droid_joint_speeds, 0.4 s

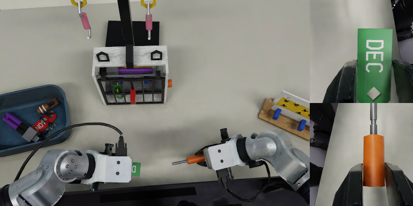R joints -18 -70 29 -15 18 -1 55, 208 -112 62, 6 69 -73, 96 16 23, 17. L joints -33 69 -34 -46 -21 44 -51, 190 64 84, 8 -57 -82, -97 14 -19, 29. Camera 64 3 709, 41 -2 -91, -6 -100 0

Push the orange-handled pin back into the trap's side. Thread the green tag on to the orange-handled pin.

[0.37, 0.10, -0.18, -0.01, -0.33, -0.51, -0.58, 1.00, 0.30, -0.05, 0.25, -0.07, 0.08, -0.61, 0.26, 1.00]
